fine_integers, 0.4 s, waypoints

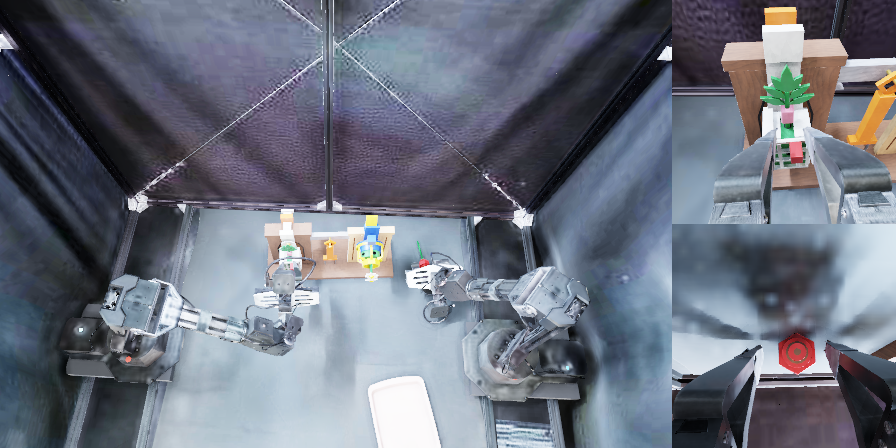R 257 -282 18, 57 10 -81, -16 99 1, 47. L 175 91 181, 95 7 -30, 8 -100 1, 20. Camera -240 -37 1267, 44 1 -90, 4 -100 1
25746,-28172,1768,-1976,25134,732,4743,17510,9123,18117,-24994,-1075,-18377,1959

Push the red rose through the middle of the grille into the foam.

25976,-28039,1767,-1929,25099,767,4612,17511,9133,18100,-24991,-1068,-18375,1872
